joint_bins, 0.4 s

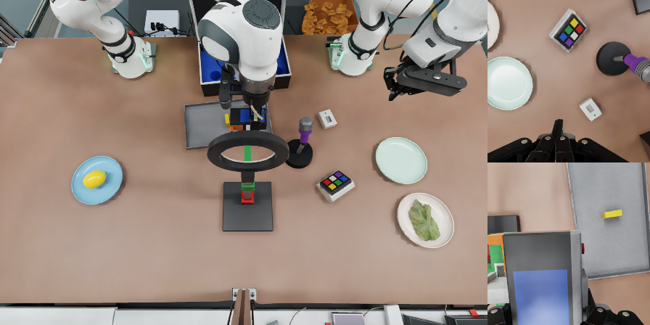R joints 42 33 15 -74 -11 107 151, 443 44 275, 4 -1 -100, -100 3 -5, 73. L joints -26 -22 9 -128 4 106 1, 426 429 368, 1 0 -100, -32 -95 0, 0. Camera 820 19 943, -33 -1 -94, 0 100 -1

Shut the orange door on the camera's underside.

128 127 128 127 128 128 128 92 128 128 128 128 128 128 128 0
